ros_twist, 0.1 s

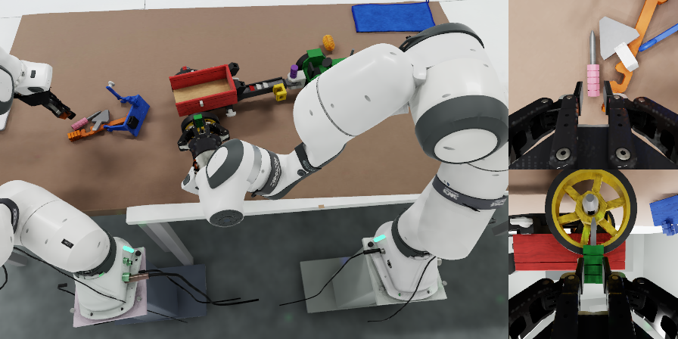R 304 135 125, 92 22 -33, -23 97 1, 22. L 394 526 78, 17 -18 -97, -75 -67 0, 26. Camera -235 17 914, 44 -3 -90, -6 -100 0

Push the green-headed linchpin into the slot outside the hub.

right_twist: {linear: {x: -0.004, y: 0.000, z: -0.017}, angular: {x: 0.00, y: 0.00, z: 0.00}}
right_gripper: {position: 0.000}
left_twist: {linear: {x: 0.000, y: 0.000, z: 0.000}, angular: {x: 0.00, y: 0.00, z: 0.00}}
left_gripper: {position: 0.027}
